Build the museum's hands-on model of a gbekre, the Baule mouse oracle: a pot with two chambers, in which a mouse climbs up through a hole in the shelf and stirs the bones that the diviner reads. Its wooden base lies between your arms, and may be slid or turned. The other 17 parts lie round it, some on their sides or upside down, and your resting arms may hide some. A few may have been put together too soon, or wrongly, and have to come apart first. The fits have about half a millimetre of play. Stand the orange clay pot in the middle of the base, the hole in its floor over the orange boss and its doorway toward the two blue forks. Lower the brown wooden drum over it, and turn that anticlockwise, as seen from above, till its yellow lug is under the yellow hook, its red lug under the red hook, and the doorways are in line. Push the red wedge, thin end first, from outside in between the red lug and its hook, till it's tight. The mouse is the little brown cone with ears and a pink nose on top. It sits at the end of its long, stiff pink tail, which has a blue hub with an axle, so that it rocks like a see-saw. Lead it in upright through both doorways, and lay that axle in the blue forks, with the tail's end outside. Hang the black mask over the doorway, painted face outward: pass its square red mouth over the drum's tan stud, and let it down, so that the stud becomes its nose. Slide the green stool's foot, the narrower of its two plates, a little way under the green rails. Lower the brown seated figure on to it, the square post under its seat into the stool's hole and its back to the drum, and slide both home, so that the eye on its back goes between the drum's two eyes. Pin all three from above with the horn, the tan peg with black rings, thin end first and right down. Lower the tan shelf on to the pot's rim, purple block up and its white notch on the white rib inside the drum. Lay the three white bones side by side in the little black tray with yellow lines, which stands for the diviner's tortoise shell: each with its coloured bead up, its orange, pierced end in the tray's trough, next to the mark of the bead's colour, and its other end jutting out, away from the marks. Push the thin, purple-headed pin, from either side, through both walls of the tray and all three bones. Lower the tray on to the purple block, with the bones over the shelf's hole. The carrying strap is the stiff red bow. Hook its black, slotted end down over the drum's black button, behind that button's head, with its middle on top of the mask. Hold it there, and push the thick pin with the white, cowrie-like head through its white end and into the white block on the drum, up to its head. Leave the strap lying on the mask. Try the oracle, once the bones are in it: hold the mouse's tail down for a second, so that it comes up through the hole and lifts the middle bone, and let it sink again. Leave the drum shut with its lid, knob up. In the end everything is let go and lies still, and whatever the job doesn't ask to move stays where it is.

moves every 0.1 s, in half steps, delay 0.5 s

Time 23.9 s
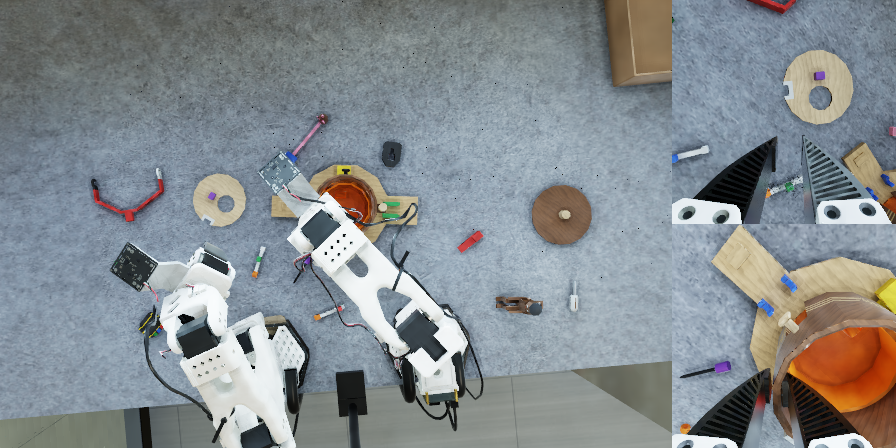C589 R493660253501600501572498569004 L455648246481586547561473575011

hold
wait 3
R496494500502502502500
R494490499504502504500
R494472501
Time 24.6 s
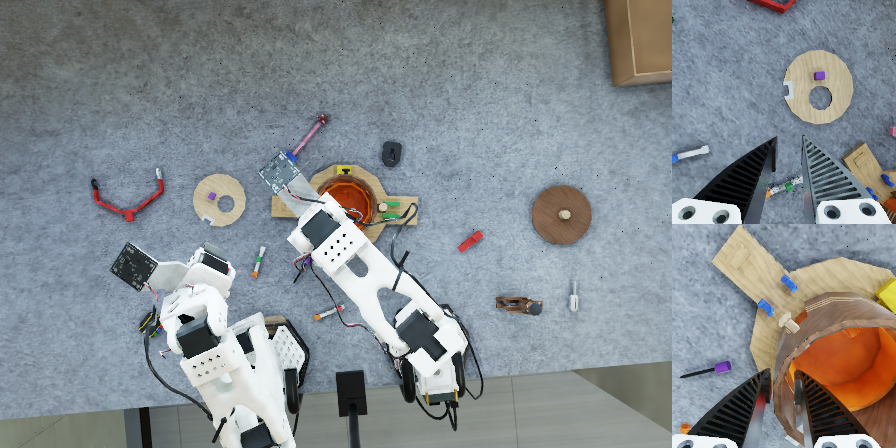C589 R493660253501600501572498569011 L455648246481586547561473575011

R494452501504502502500
R499460526504514504500
R504478549502526502500
R545492566504552502511
R576498573509570507511
R601502552500576502507
R608506527490574497500
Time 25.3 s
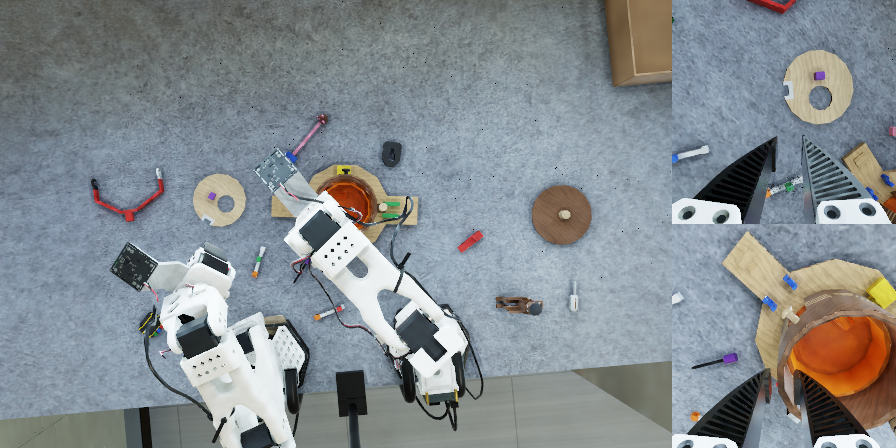C589 R492654254500600503573498569010 L455648246481586547561473575011

R614514505488578497500
R618516494490580499500
R612518473496580500500
R605520460500580500500
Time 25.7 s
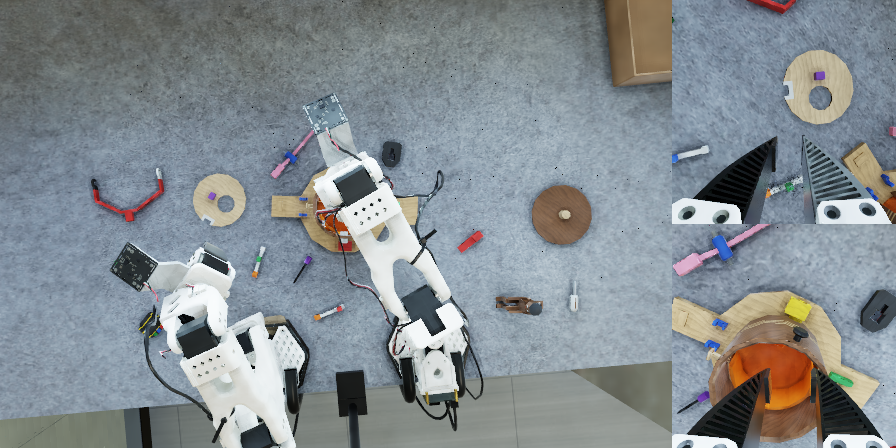C589 R503652266499600506593499537020 L455648246481586547561473575011

R592528438500578500500
R580534423500578500500
R546542419498562502500
R519548424498546502500
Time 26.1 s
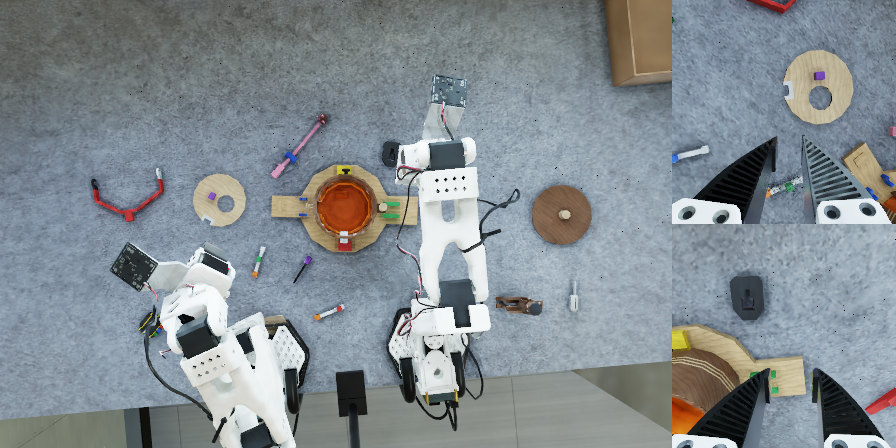C589 R529655266501600499596499474020 L455648246481586547561473575011

R504538452500524500500
R499528476502510500500
R497514494502500498500
R498502500
